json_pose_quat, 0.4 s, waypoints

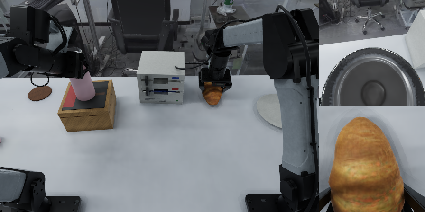R 441 -199 22, 15 -2 -99, -8 -100 1, 70. L 339 252 212, 75 -13 -64, -17 -99 0, 62. Camera -178 0 563, 70 1 -71, 0 -100 -2
{"right": {"position": [0.441, -0.199, 0.022], "rotation": [0.009, 0.996, -0.041, 0.073], "gripper": 0.070}, "left": {"position": [0.339, 0.252, 0.212], "rotation": [0.038, 0.903, -0.078, 0.421], "gripper": 0.062}}

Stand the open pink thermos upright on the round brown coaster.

{"right": {"position": [0.414, -0.255, 0.069], "rotation": [0.007, 0.996, -0.040, 0.077], "gripper": 0.065}, "left": {"position": [0.370, 0.312, 0.251], "rotation": [0.009, 0.902, -0.017, 0.430], "gripper": 0.057}}
